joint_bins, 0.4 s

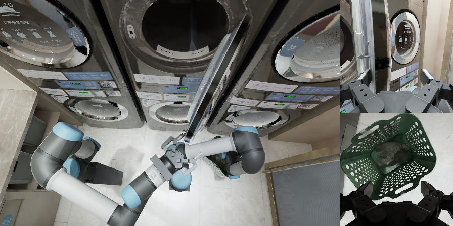R joints -257 -25 116 -180 -90 -6, 238 -764 527, 0 0 -100, -95 -32 0, 85. L joints -294 -79 83 -184 -22 0, 99 -334 1479, 70 -72 1, -72 -70 0, 85. Camera -64 -263 2198, 37 3 -93, 8 -100 0

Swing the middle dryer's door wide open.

128 128 128 128 128 128 255 128 138 114 134 130 126 255
